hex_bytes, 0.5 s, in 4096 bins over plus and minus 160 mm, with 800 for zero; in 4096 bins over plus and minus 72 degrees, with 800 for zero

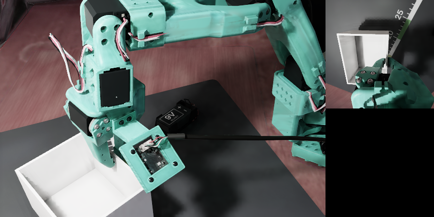R -80 292 283, -10 99 -2, 74 9 66, 4. Camera 370, -4 62 78, 100 7 0

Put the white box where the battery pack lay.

70AAAA7B27917A63A9FD5
